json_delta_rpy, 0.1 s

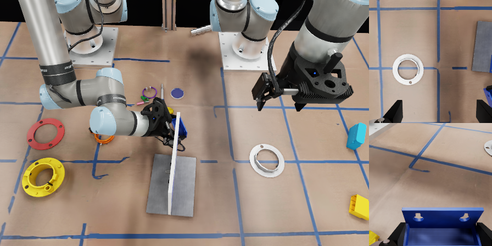R 439 48 49, -28 73 -63, 93 36 0, 84. L 549 264 354, 7 0 -100, 0 -100 0, 88. Camera 850 11 814, -49 6 -87, 2 100 6

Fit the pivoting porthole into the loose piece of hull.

{"right": {"position": {"x": 13.6, "y": -17.6, "z": 9.6}, "rotation": {"roll": -0.4, "pitch": -0.6, "yaw": -3.5}, "grip": 0.49}}
